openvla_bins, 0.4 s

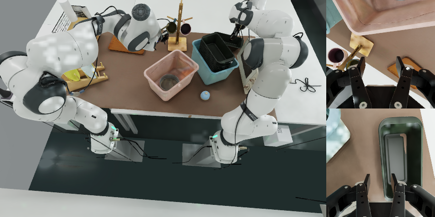R 514 -534 1133, -6 25 97, 41 -87 26, 44. L -21 -375 898, 17 -5 98, -87 47 18, 60. Camera 951, 1 -42 -91

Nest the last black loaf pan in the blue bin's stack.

130 129 143 132 126 124 129 128 128 128 128 128 128 176
